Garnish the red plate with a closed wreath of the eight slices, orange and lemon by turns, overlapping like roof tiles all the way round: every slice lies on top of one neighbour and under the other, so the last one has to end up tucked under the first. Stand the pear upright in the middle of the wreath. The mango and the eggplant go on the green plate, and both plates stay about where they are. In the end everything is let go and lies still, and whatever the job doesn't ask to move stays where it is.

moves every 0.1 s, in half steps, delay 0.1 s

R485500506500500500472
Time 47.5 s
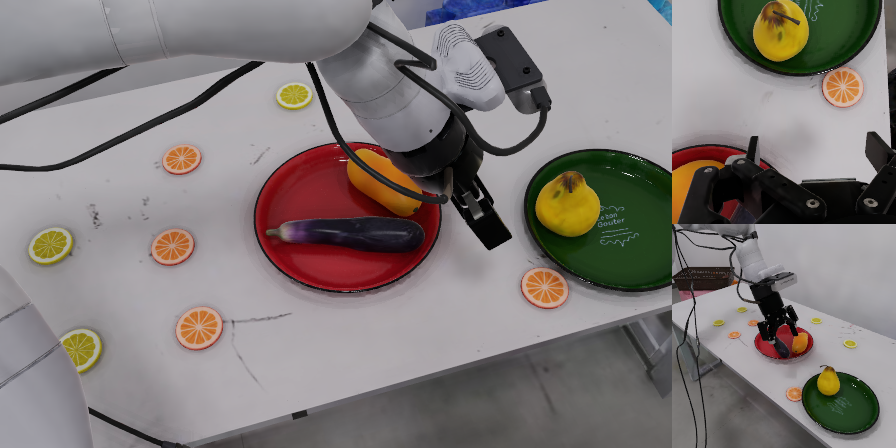C555 R535650360544588518532503405088e415561324

R471498509500500500472
R449498517496506507482
R435498521494512516500
R432498523491516523500
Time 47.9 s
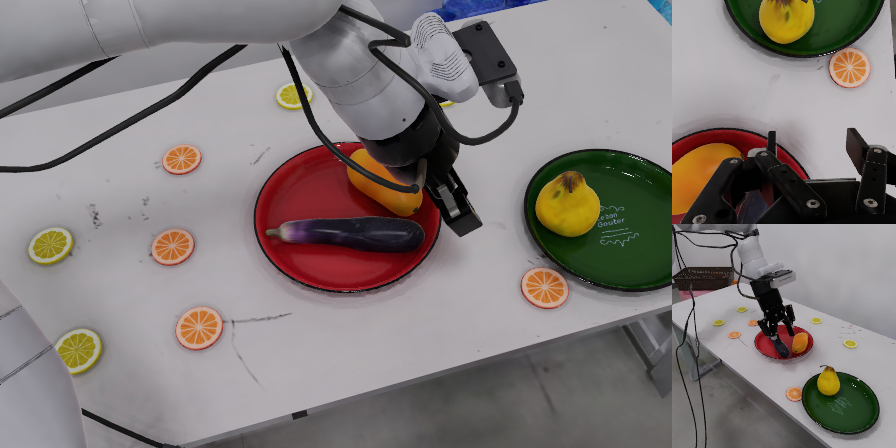C555 R527649363541590515527503404061e413563325

R433498521490522527500
R433500521491524529500
R433500521493524531500
R435500521496524532500
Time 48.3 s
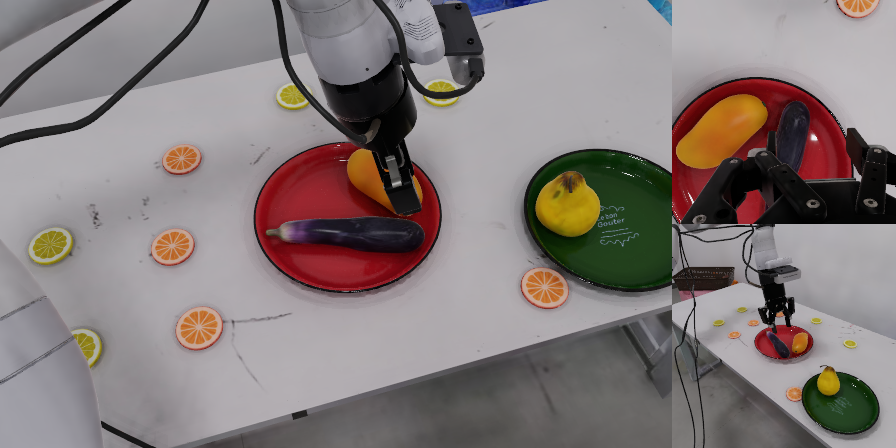C555 R512649367524597504511502401061e419562329

R437500520496524532500
R454502514499518527500
R469502510500514523500
R487500505499510513500
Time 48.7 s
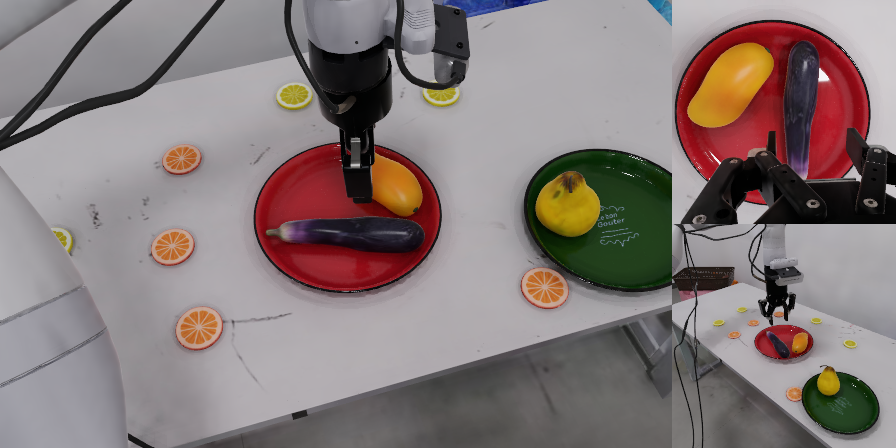C555 R500649371503600500495500400061e428560332

R497500503
hold
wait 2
R502516500
R504532499500504500500
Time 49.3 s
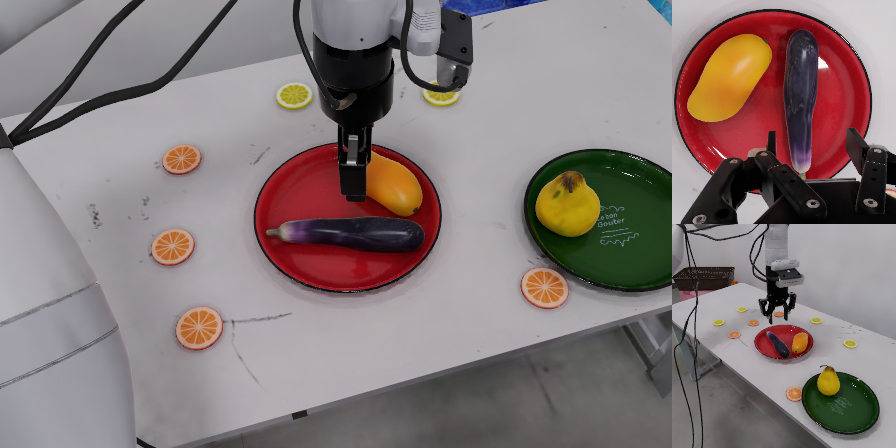C555 R499649371500600500492500400061e431559334

R508562498
R510584498500506500500
R509590496
R507586496
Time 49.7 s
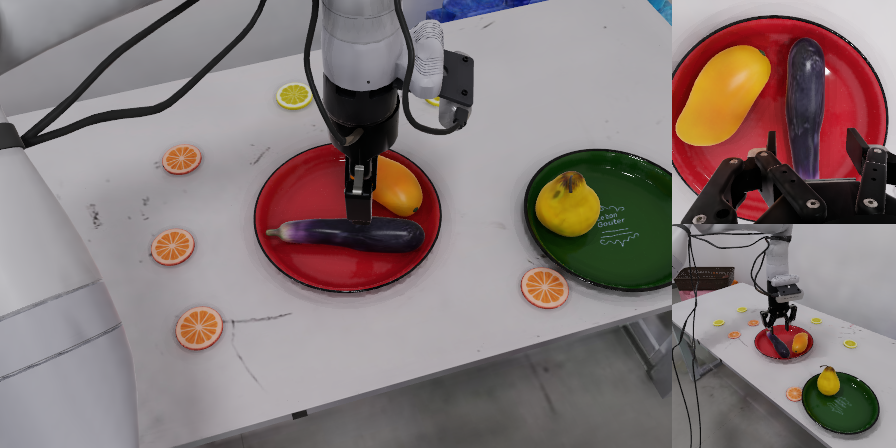C555 R501662371500600500488500401061e431563337

R506566499
R503550497
R502534500
R500526498
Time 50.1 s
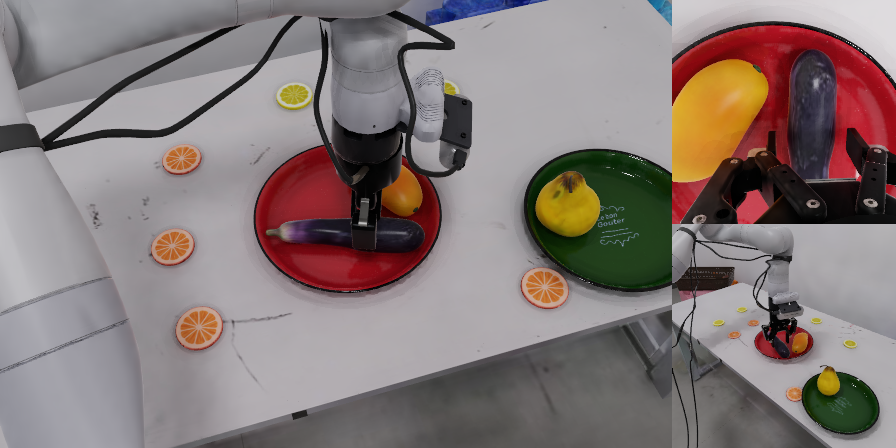C555 R502675371500600500488500401061e431568340

R500514500
R500506500
hold
hold
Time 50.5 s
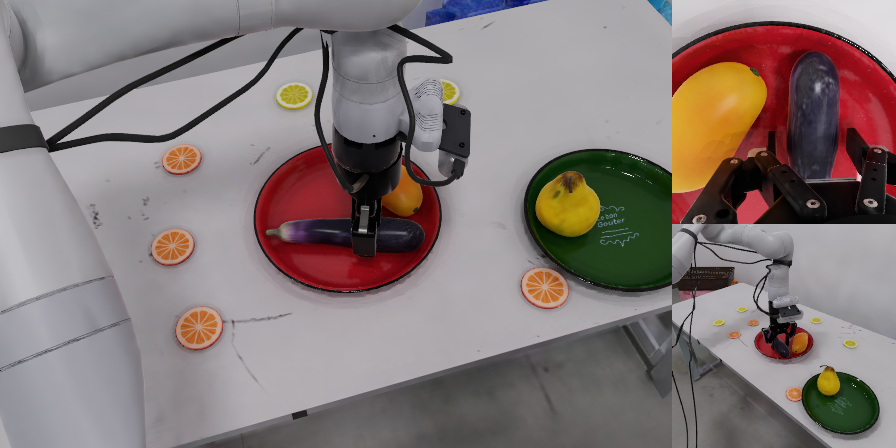C555 R502677371500600500488500401061e431569341

R500500500500500500460
R500500500500500500460
R500500500500500500473
R500500500500500500489
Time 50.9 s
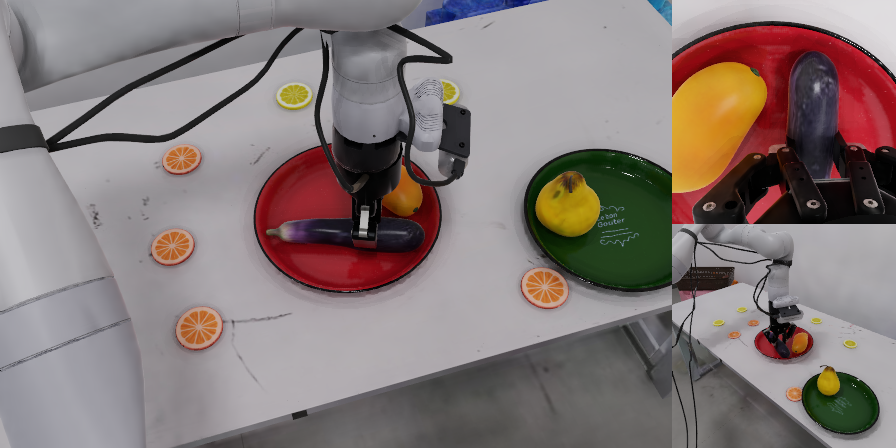C555 R502677371500600500488500401033e431569341

R500500500500500500489
R500500500500500500489
R500484500
R502466500
R533444500
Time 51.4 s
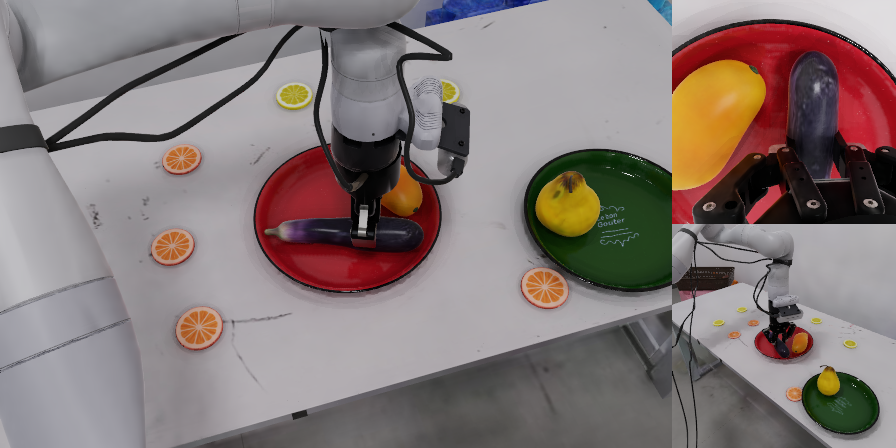C555 R502676371500600500488500401033e432568341

R562434499502504500490
R598436498502518500490
R619444497500530500490
R632452493500538500490
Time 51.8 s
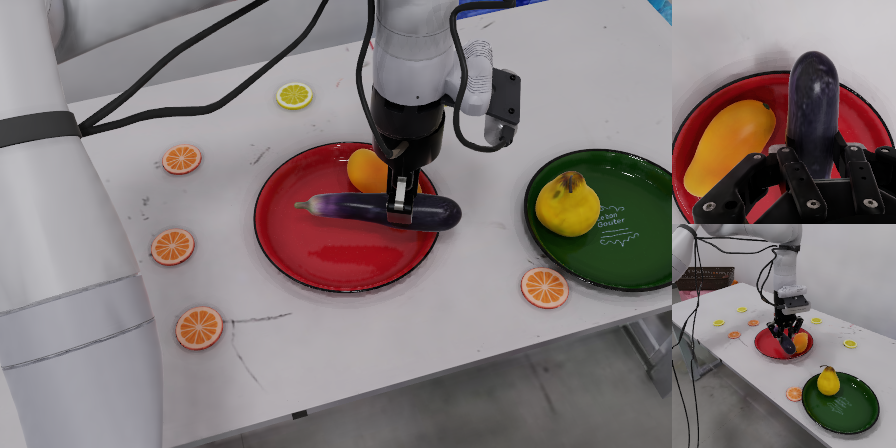C555 R516663371500600500480500402033e443563341

R632456493500544500490
R632456491500546500490
R634456491500544500490
R634458491500544502490
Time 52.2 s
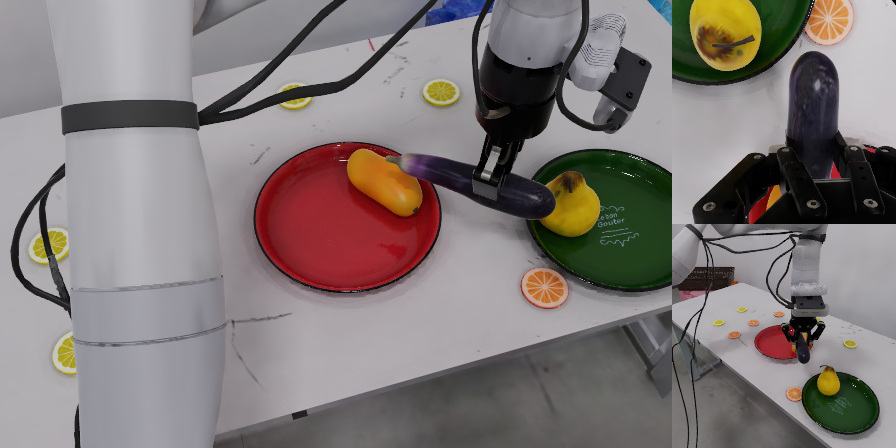C555 R542653370501600500450500413033e468561344

R634458491500544502490
R629466488500542500490
R625472489500544500490
R605504490500544502490
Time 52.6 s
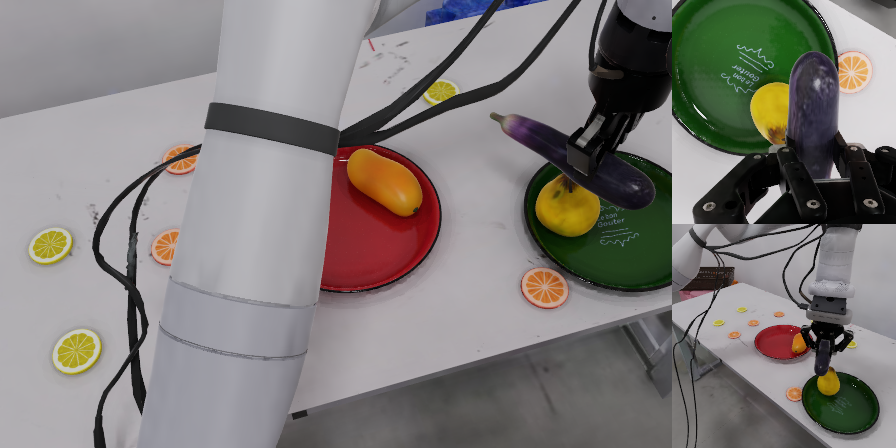C555 R568645370501600500426501433033e495563341

R590530490500546502490e603530476
R561574489498548500490e554536501
R535602493498546500490
R510600498499534502490
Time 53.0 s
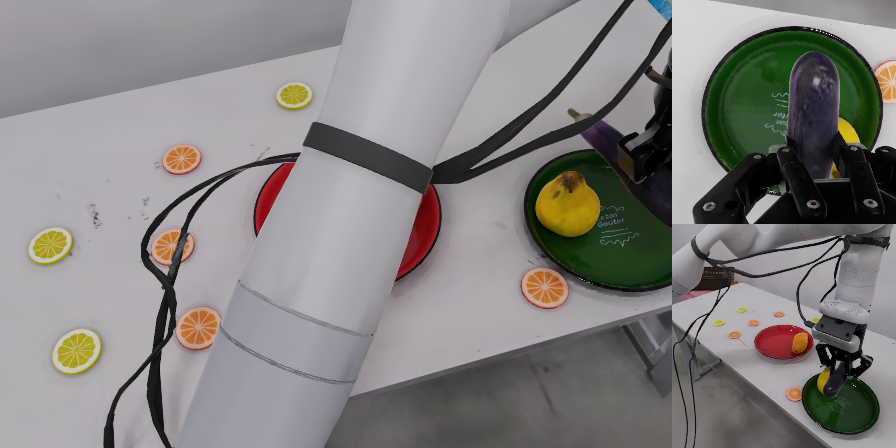C555 R583654369500600500408500461033e510568339

R500584500500524500490
R498558500500512500490
R498540500
R500518500
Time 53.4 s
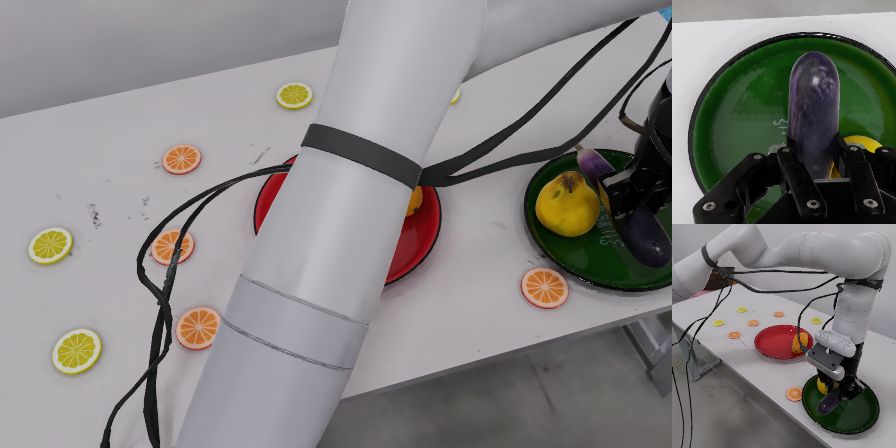C555 R583669368500600500403500475033e509575344

R500506500
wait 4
R500504500
R500508500
R501510498
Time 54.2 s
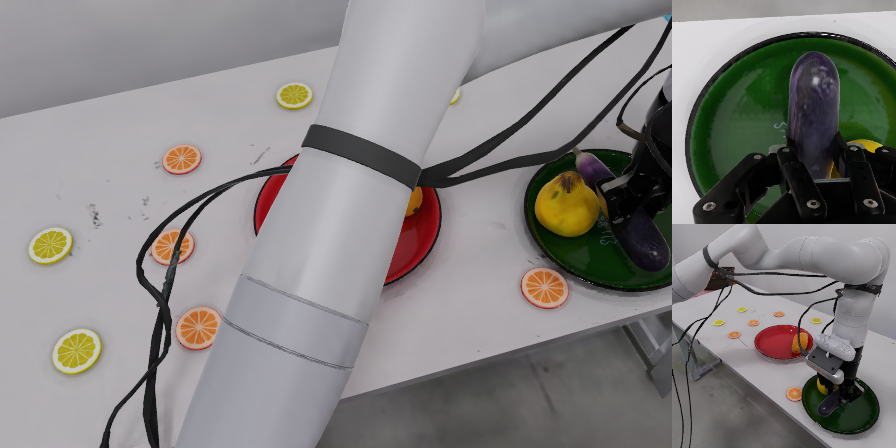C555 R584671368500600500403500475033e509576345

R500510498
R500510500
R500510500
R500508500
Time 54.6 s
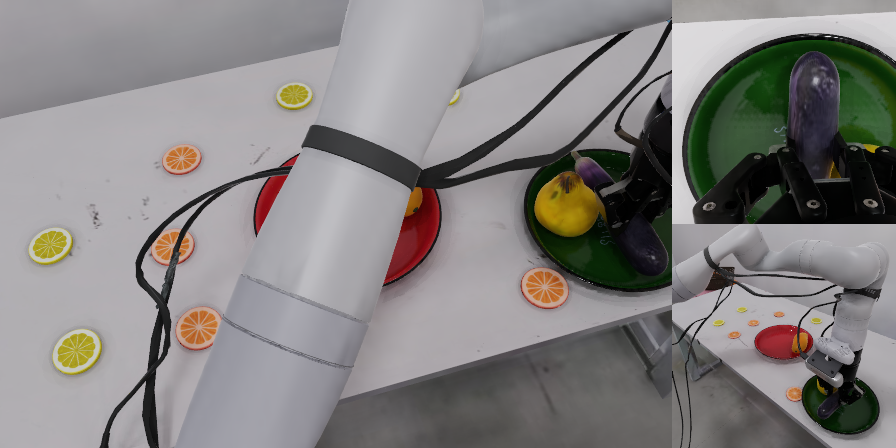C555 R584673368500600500403500475033e509577345

R500508500
R500510500
R500512500
R498510500
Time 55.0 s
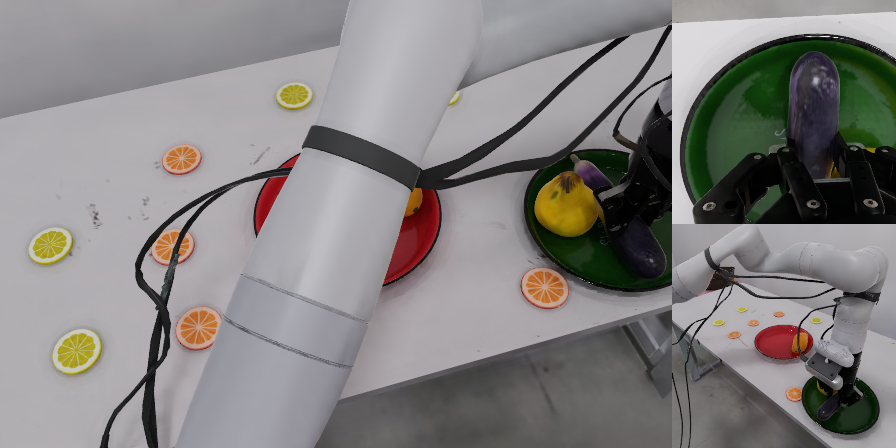C555 R584675368500600500403500475033e509578346

R498508500
R498508500
R500504500
hold
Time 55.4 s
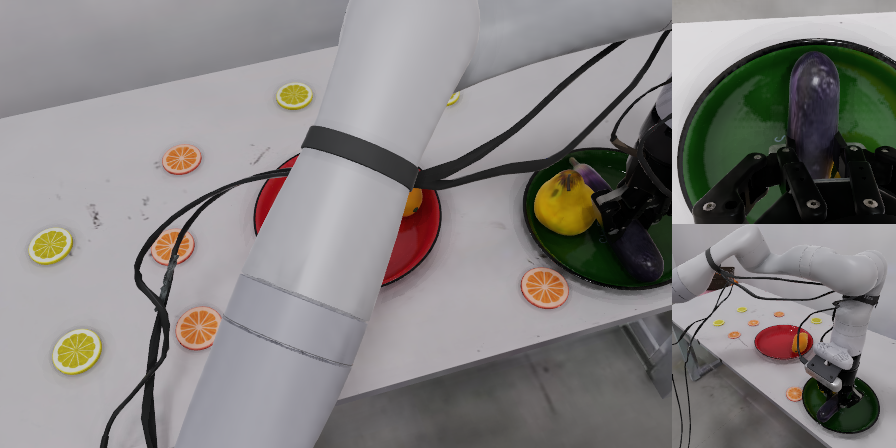C555 R584676368500600500403500475033e508578346

hold
hold
R500500500500500500516
R500500500500500500516
R500482500500500500512
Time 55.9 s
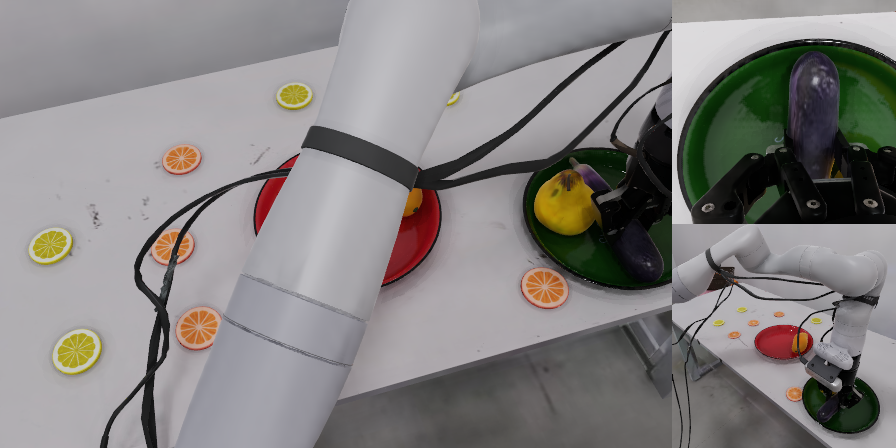C555 R584676368500600500403500475041e509578346

R500464500
R498428500
R496404501
R476400510501490498500
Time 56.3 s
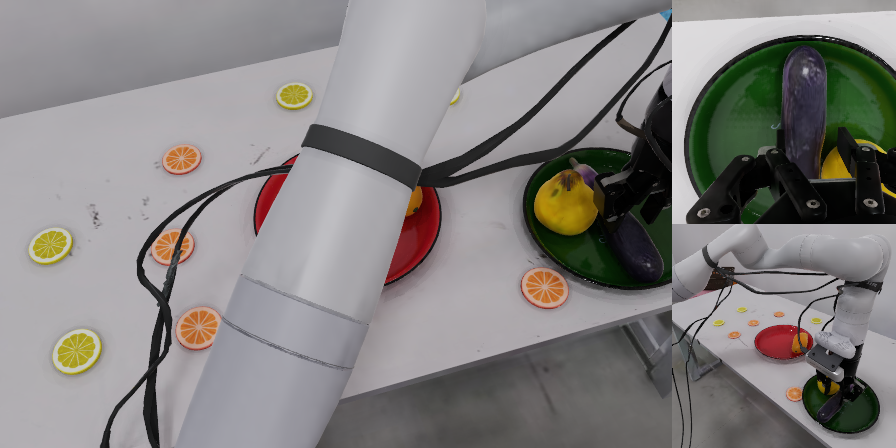C555 R583667369499600500403499475048e508575344

R454408516500484498500
R419434529500482500500
R396458537502478500500
R376476542500478500500
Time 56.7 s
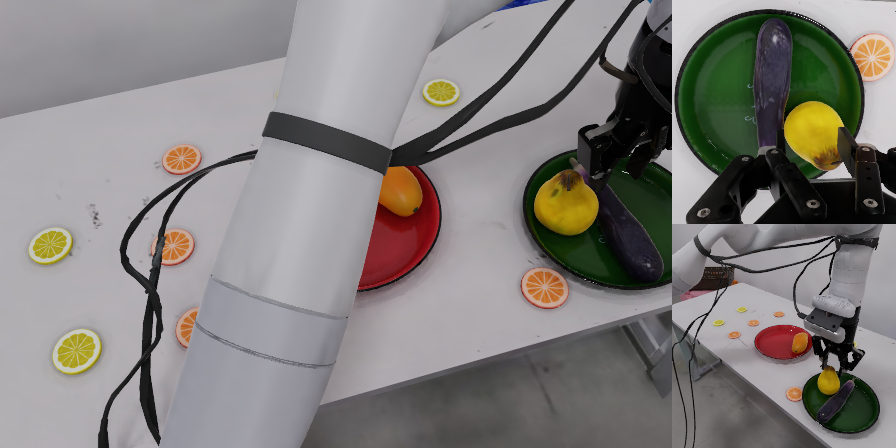C555 R571652372500600500407500464048e500567342

R370482547500478498500
R368488548500476498500e380478506
R367488546500476500500e386480498
R367486546502478500500
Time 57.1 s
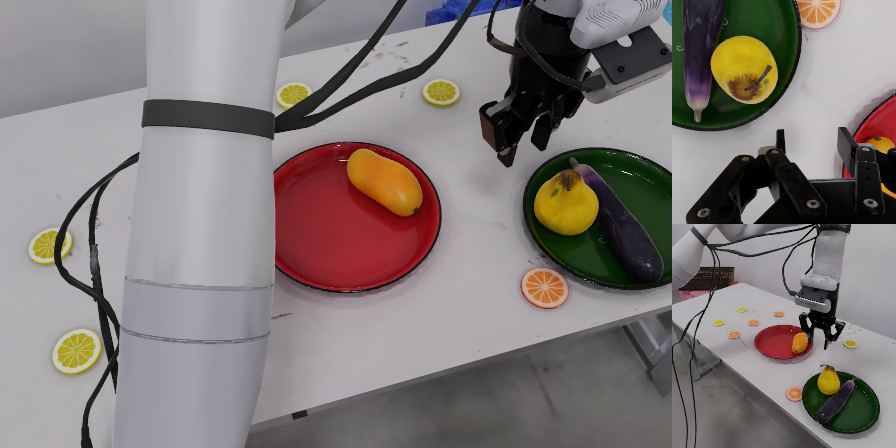C555 R545649381500600499414499450048e477563345

R369486543501478498500
R374490542500476498500
R382494540500476500500
R409506531500478500500
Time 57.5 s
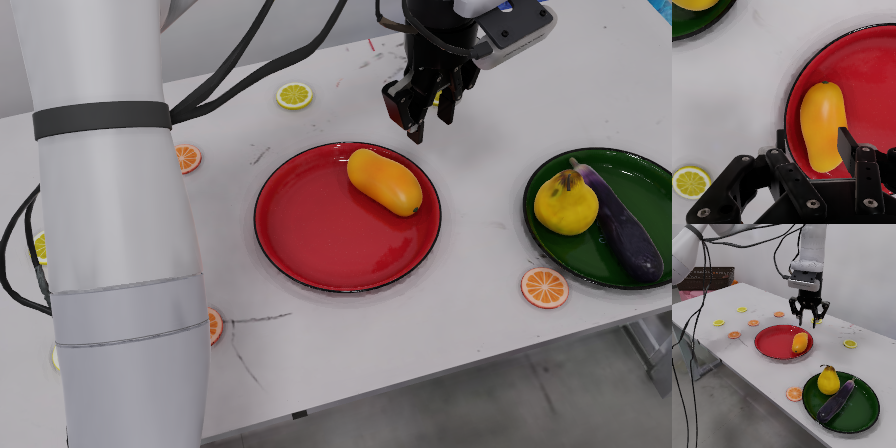C555 R519647390500600500423500436048e457562344

R429514522500478498500
R462522512500484498500e469498491
R484528504500490500500e486496495
R500516498
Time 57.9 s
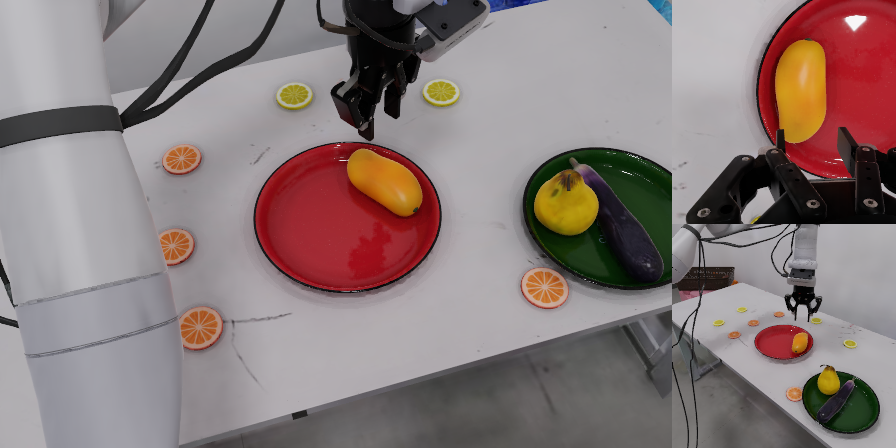C555 R506651394500600500432500426048e448563343

hold
hold
hold
R501518498500500500527
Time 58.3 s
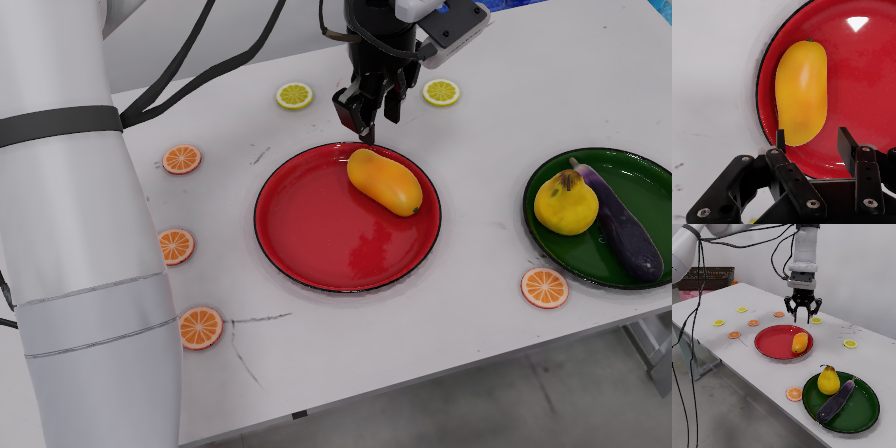C555 R506652394500600500433500426048e447563343

R503536497500500500527
R504564493500502500517
R506584492
R506576490
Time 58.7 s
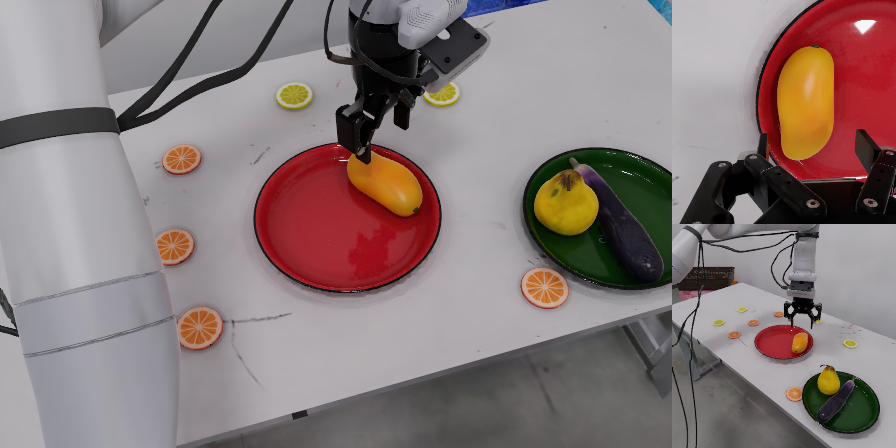C555 R508661393500600501433501426074e446566344

R504558493
R503540495
R501532496
R501516498
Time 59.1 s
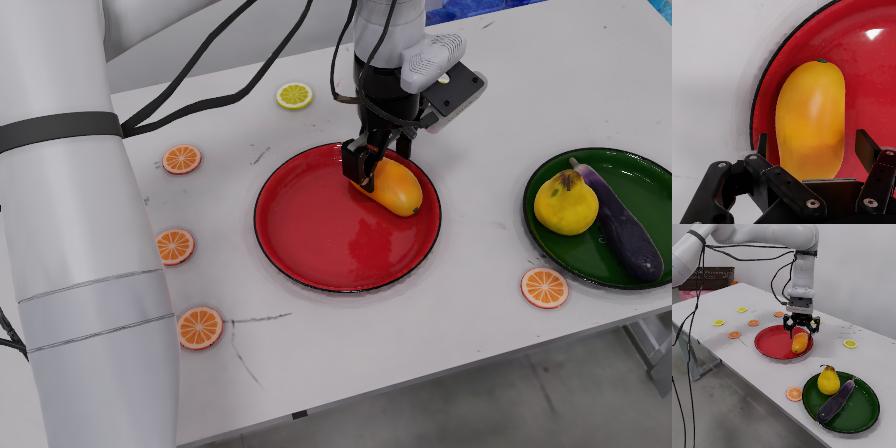C555 R509672392500600500432500426074e444570347

R500504500
hold
hold
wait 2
R500500500500500500468
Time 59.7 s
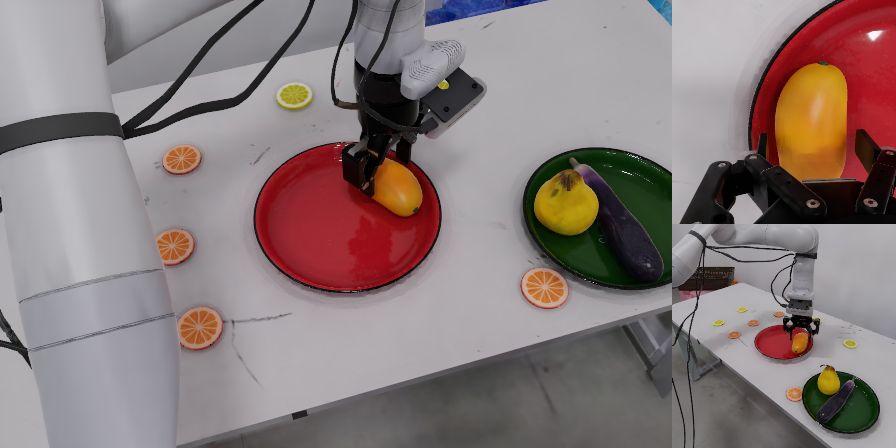C555 R509674392500600500433500426074e444571347

R500500500500500500468
R500500500500500500479
R500500500500500500489
R500502500500500500490
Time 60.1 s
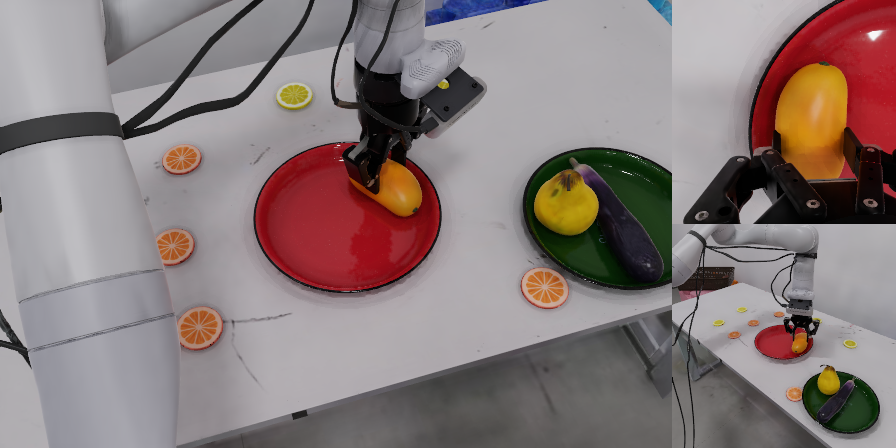C555 R509674392500600500433500426053e444570347

R500502500500500500490
R500484500
R500468500
R510438499
R522416498
R557416496502504500490
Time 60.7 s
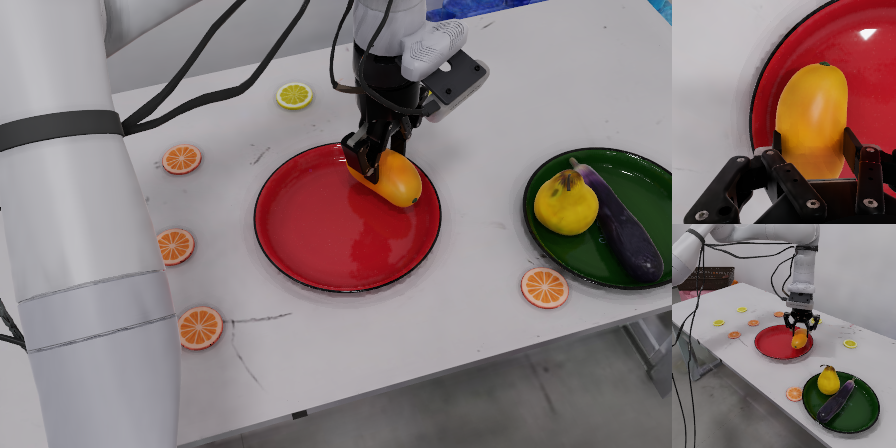C555 R509666392500600499433499426053e447568346

R586426491500508500490
R616448485500510500490
R628464484502512500490
R634474483500514500490
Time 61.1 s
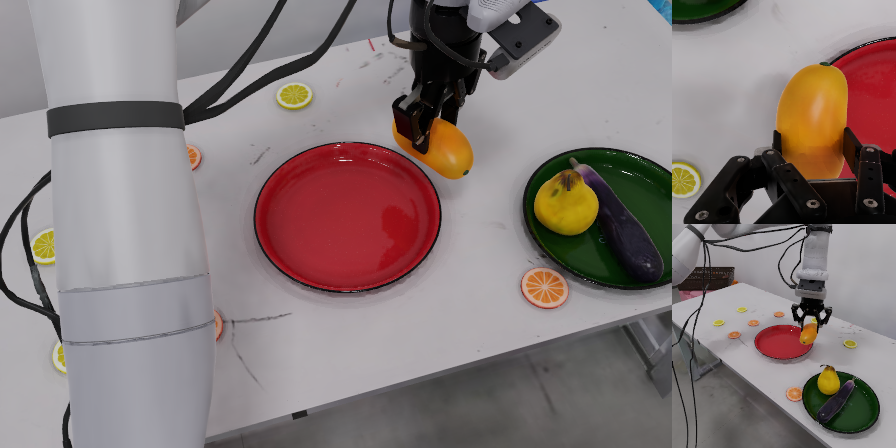C555 R527652390500600500429500429053e463563345

R634478483500512500490
R633480481500512500490
R633478479500514502490
R633478481500512500490
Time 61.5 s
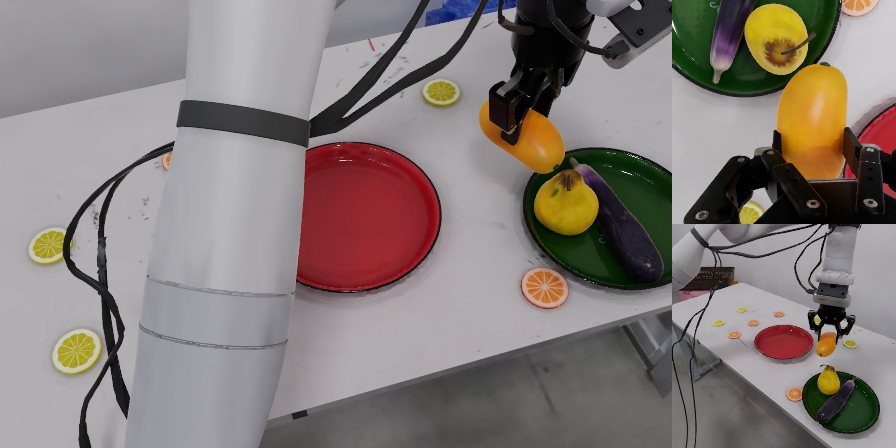C555 R553647388501600500424500436053e489564343

R639480477502512500490
R639484479509512494490e628520451
R647486477514514488490e594506449
R618512478512514491490
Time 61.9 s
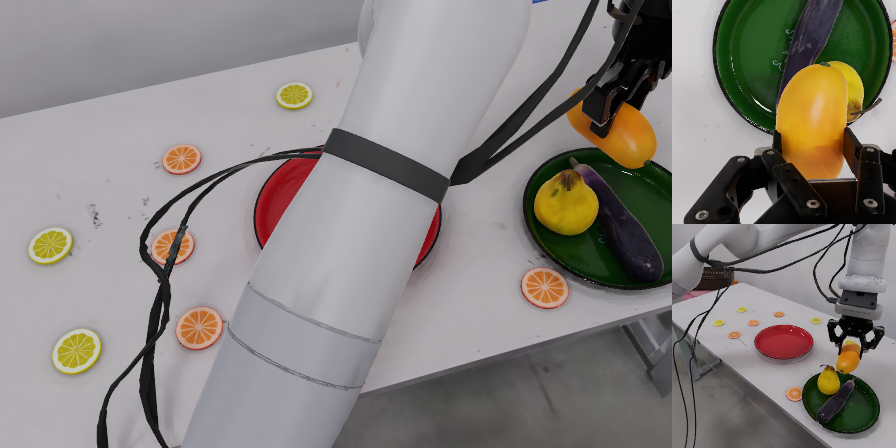C555 R579643385504600504419505442053e514568337

R585536487509512494490
R552570493500512500490
R530594495495512505490
R513594495493508506490
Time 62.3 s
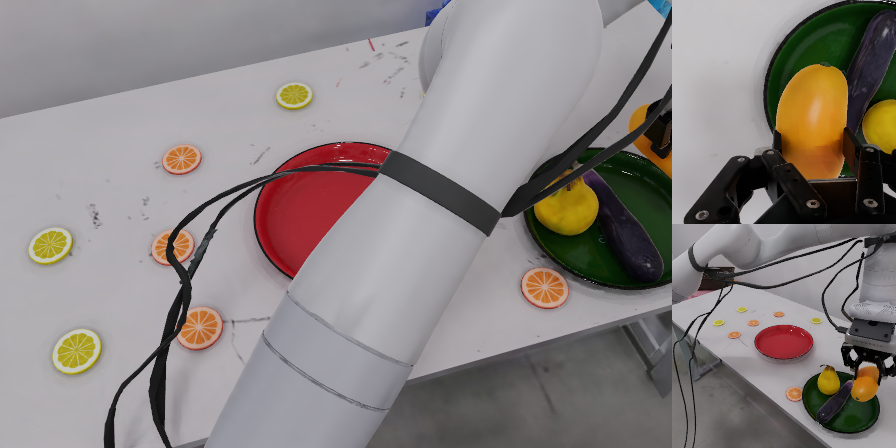C555 R595652383507599507414510450053e523572334

R505582495495506505490
R500556498
R500538498497500503490
R499514502e507516502
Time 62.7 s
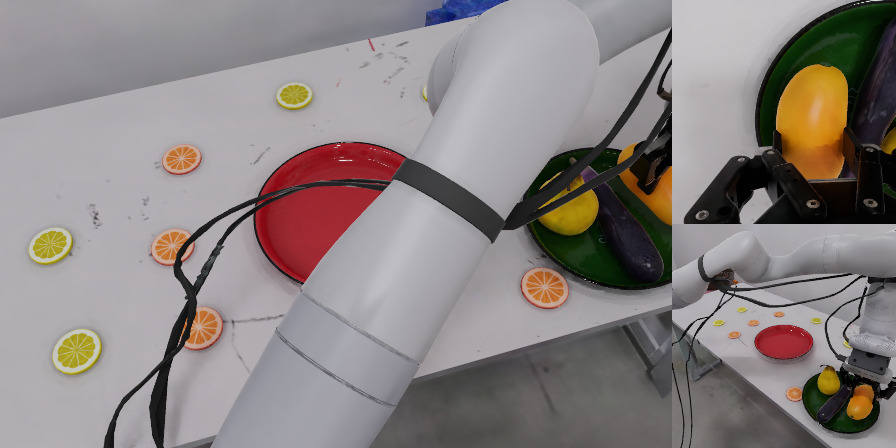C555 R596667382504600504412506453053e526580337

R500506500
R503500497
hold
hold
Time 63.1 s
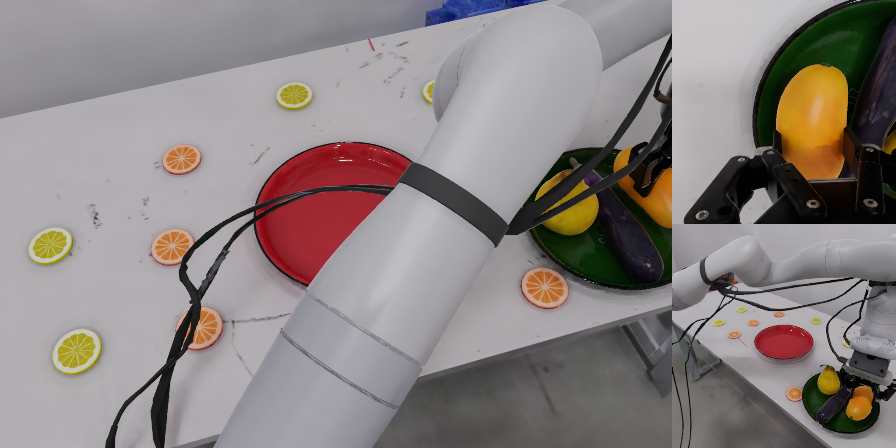C555 R595668383504600503412505453052e527582337

hold
hold
R501504498499500502490
R500508498495500505490
R501512498494500508490
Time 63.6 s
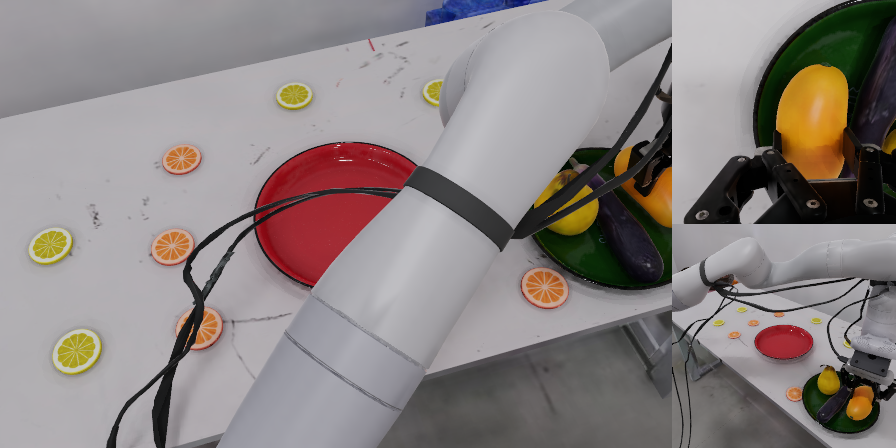C555 R595668383503600502412503453052e529584336

R503516497495500505490e562550468
R504516493e530526486
R504516493e495502505
R503510497e477488516
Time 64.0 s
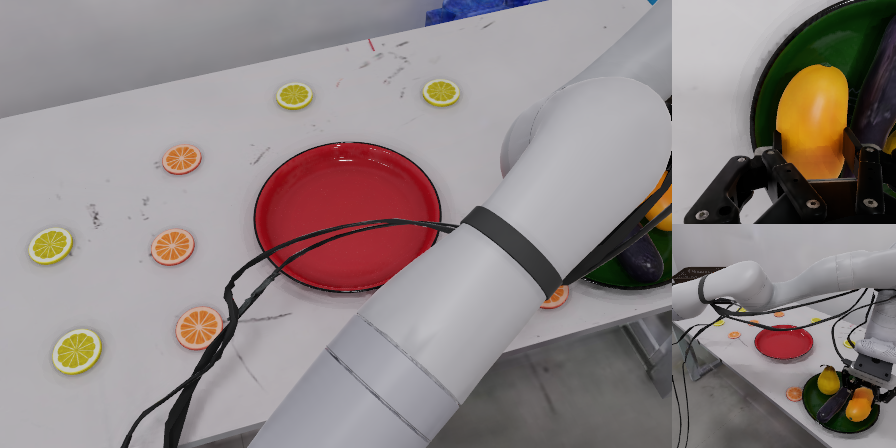C555 R595671383500600500412500453052e540592331

R502508500e472482519
R500510500e467478523
R500512500e465474523
R497508503e466474519
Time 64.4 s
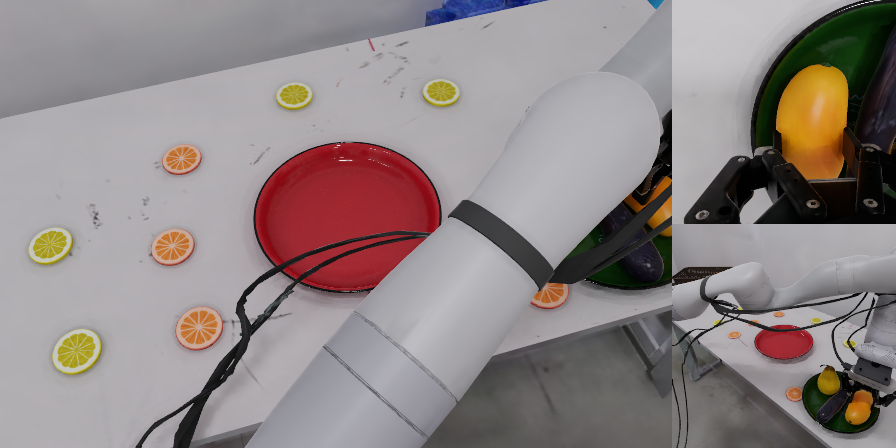C555 R596673382500600499412499453052e539593332

R495506505e471476516
R500500500
R500500500
hold
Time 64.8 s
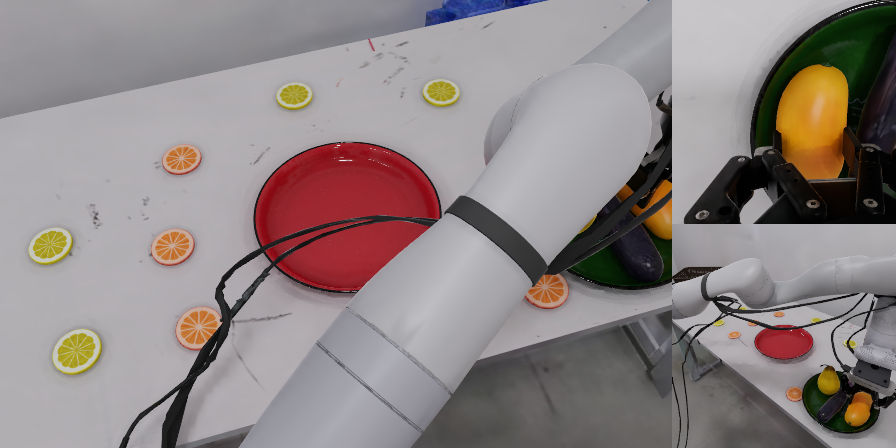C555 R596674382500600499412499453052e537592333

hold
hold
R499500502500500500514
R500498502500500500511
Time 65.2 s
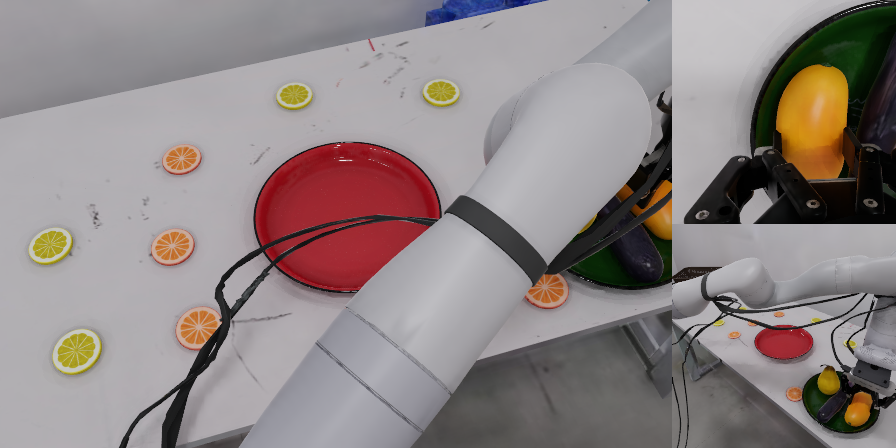C555 R596674382500600499412499453054e536591334

R500482500503500495507
R501466498508500492500
R492424508510502489500e418418525
R484390517512502489500e437420505
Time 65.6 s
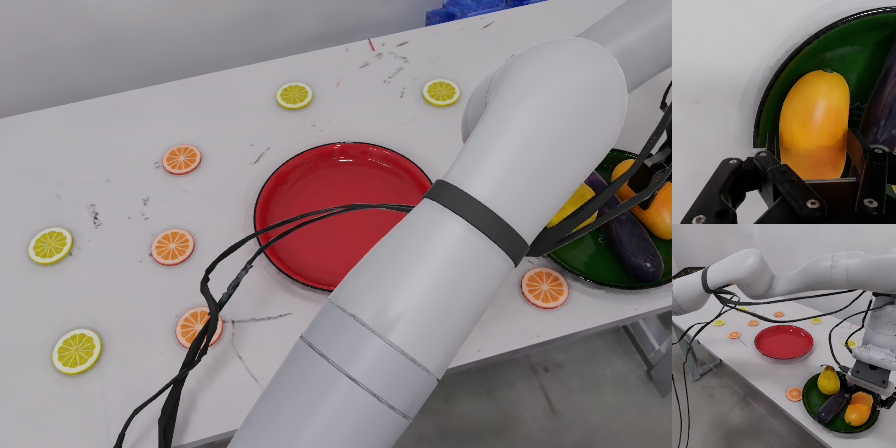C555 R597671381502600502412503453062e531586336

R465404540511506495500
R450436554510510499500
R427480572507510504500
R407506589506512507500
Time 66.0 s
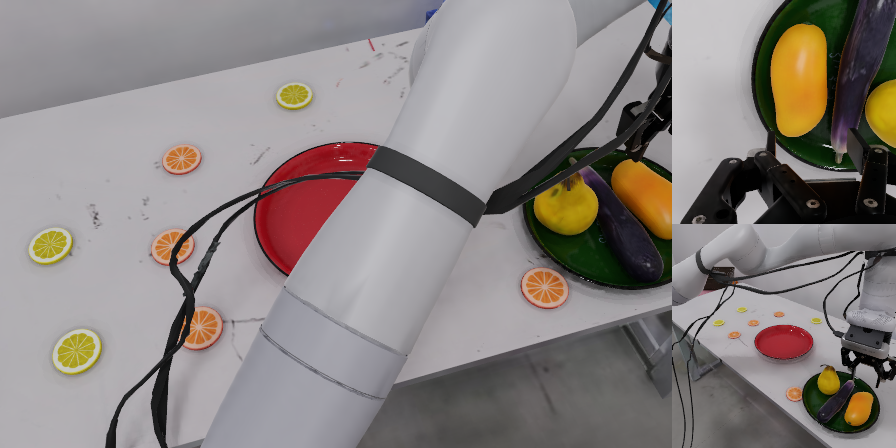C555 R589655389505599509409508460062e520576338

R396526596504512509500
R396532596502512508500
R398534596503512505500
R398534596505512505500
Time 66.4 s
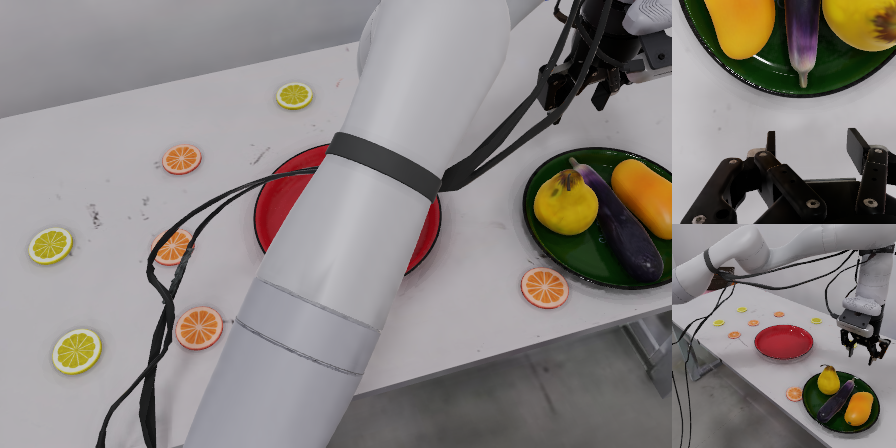C555 R569660408500599512405504470062e511579345

R396534596505512505500
R396534596507512504500
R399536591507512502500
R402534587507512502500
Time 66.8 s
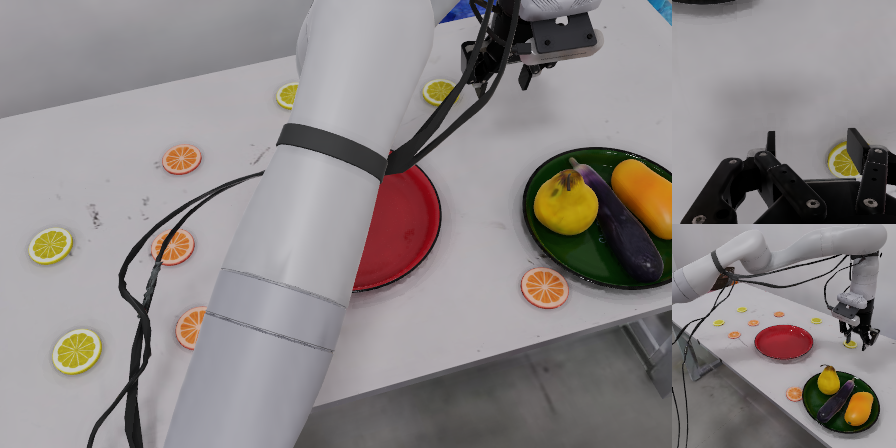C555 R549667427499599517402502481062e500583352

R419536572505512503500
R436538557503512503500
R465536532500510502500
R483534513e486516510
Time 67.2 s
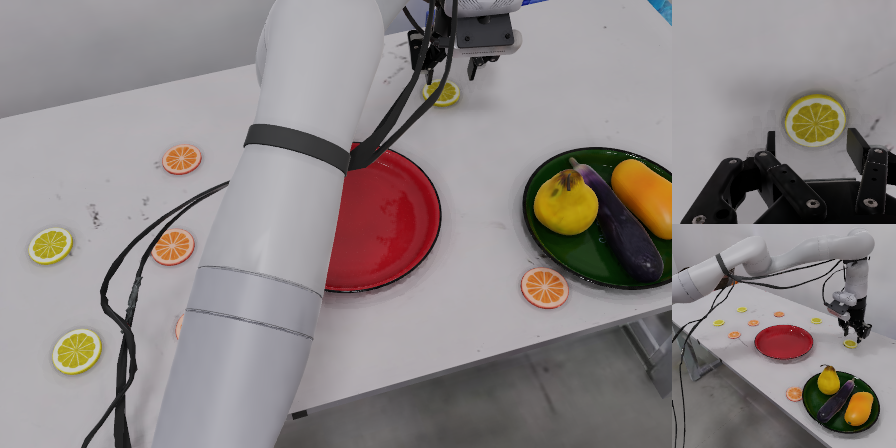C555 R534674441498598520400500491062e492588356

R495520503
R496506501
hold
hold
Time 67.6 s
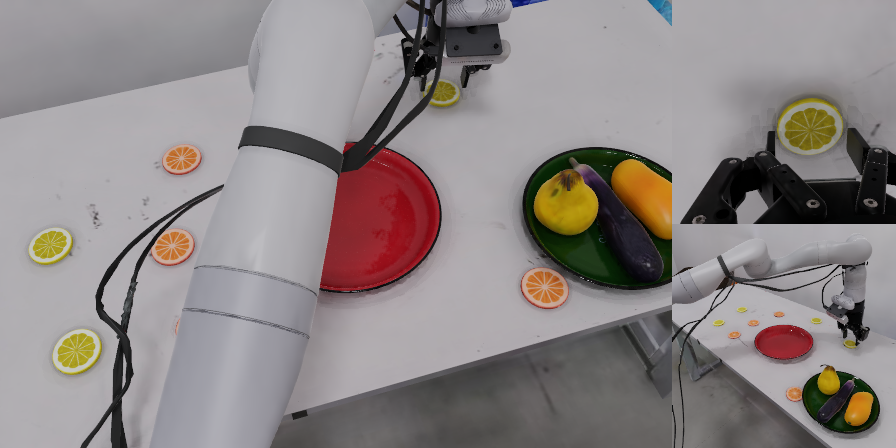C555 R533678442499598520400500492062e490590357

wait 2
R498502500500502500506
R500508500500502500506
R500510500
R500510500
R498512500
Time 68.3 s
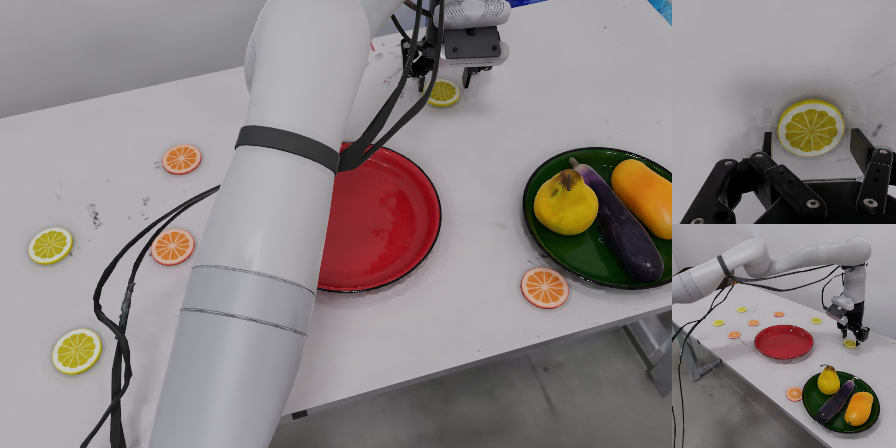C555 R533679442499598520400500493067e489590358

R498512500
R498512499
R498510500
R498508500
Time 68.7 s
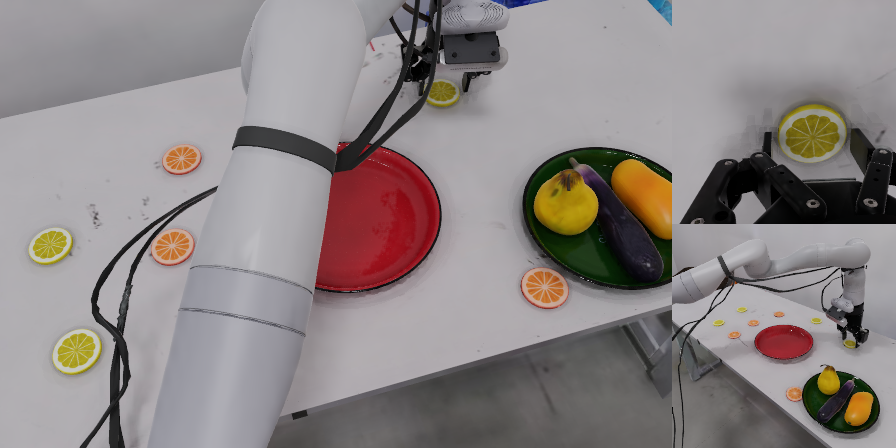C555 R533681442499598520400500493067e489591358

R498508500
R500508500
R498510500
R498510500
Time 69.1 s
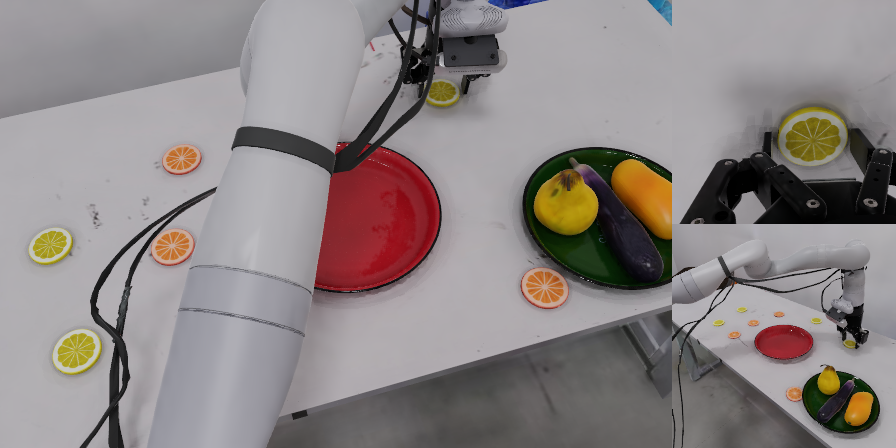C555 R533682442499598520400500493067e488591358

R498510500
R498506500
R500500500
hold
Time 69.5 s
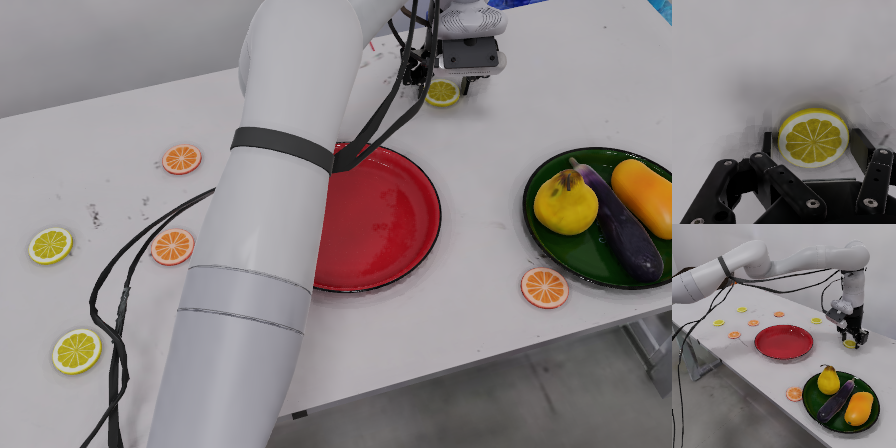C555 R533682442499598520400500493068e488592358

hold
hold
hold
hold
R500500500500500500480
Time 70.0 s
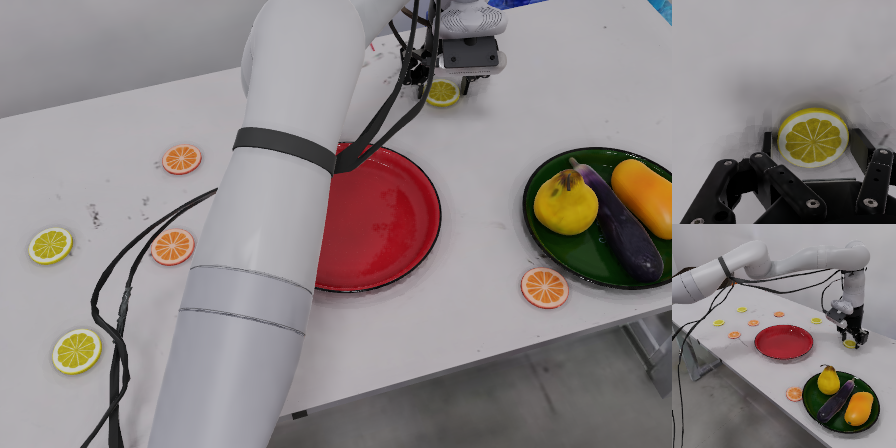C555 R533682442499598520400500493068e488592358

R500500500500500500480
R498502500500500500487
R498504499500500500492
R498504499500500500491
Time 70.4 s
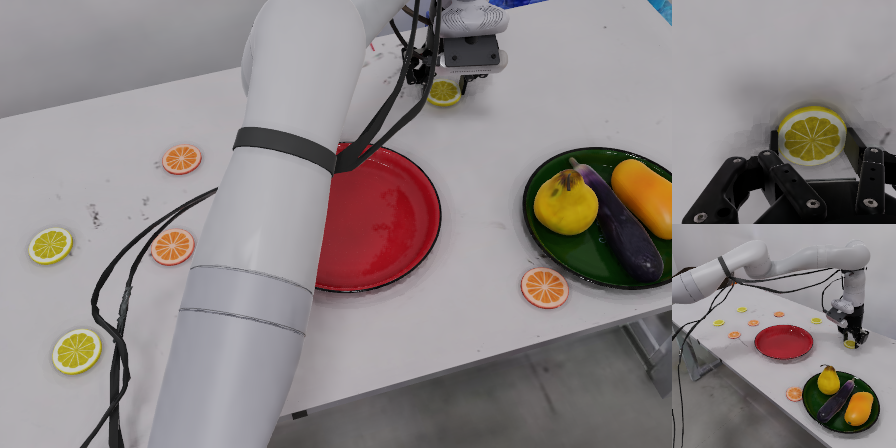C555 R534682442499598521400501493057e488591358

R498504499500500500491
R498486499
R498468499
R493454479500504500490
